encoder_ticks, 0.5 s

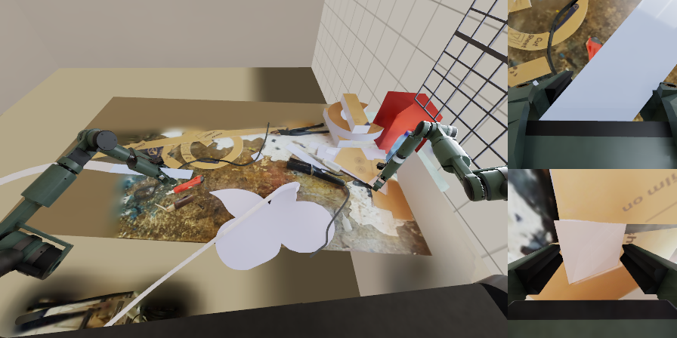R joints 139 -55 -87 -20 32 79 -61, 666 -655 5, 2 2 -100, 61 -79 0, 73. L joints 46 80 -72 -64 -47 74 35, 721 276 106, 24 -43 -87, -88 -48 0, 56. Torso joints 668. Base. Head -6 49. Camera 107 -7 821, 66 -7 -75, -10 -99 1
3626,1425,1056,1825,2416,2946,1349,73,2577,2953,1227,1320,1515,2895,2447,56,668,0,0,2048,1984,2602

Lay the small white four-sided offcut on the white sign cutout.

3627,1426,1057,1824,2417,2948,1349,64,2577,2953,1227,1319,1515,2895,2446,57,668,0,0,2048,1984,2602
